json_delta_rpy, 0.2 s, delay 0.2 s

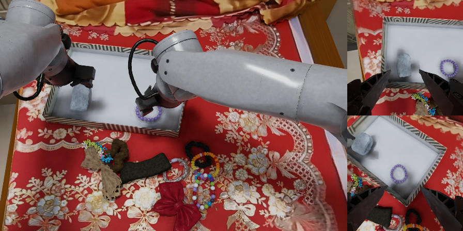R 529 35 88, 30 13 -95, 38 -93 -1, 77. L 590 244 87, 23 -5 -97, -17 -98 1, 69. Camera 104 47 786, 49 -4 -87, -8 -100 0

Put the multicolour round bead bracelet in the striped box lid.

{"right": {"position": {"x": -26.2, "y": -11.6, "z": -1.6}, "rotation": {"roll": 0.3, "pitch": 0.5, "yaw": -3.5}}, "left": {"position": {"x": -5.0, "y": 9.6, "z": 15.8}, "grip": 0.85}}
